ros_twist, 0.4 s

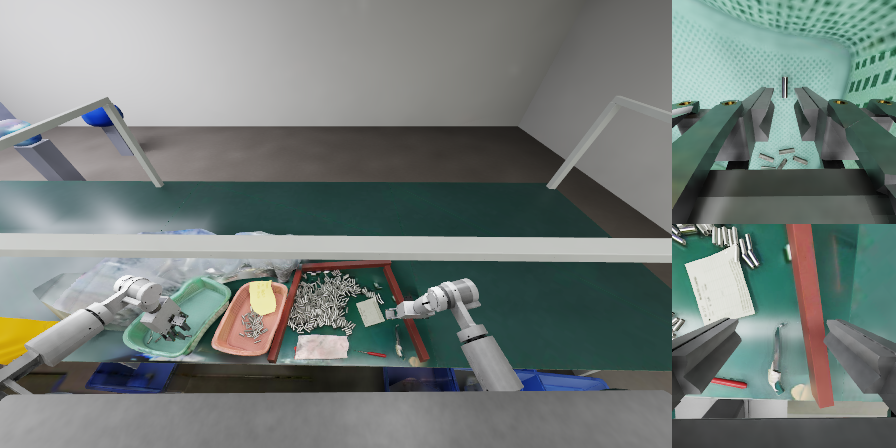R 482 -251 103, 29 0 -96, 1 -100 0, 74. L 450 601 41, 0 0 -100, -99 10 1, 20. Base. Camera 103 -1 966, 72 0 -70, 0 -100 -1

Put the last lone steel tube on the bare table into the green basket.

right_twist: {linear: {x: 0.000, y: 0.000, z: 0.000}, angular: {x: 0.00, y: 0.00, z: 0.00}}
right_gripper: {position: 0.074}
left_twist: {linear: {x: 0.008, y: -0.012, z: 0.024}, angular: {x: -0.01, y: -0.01, z: -0.02}}
left_gripper: {position: 0.041}
cmd_vel: {linear: {x: 0.000, y: 0.000}, angular: {z: 0.000}}
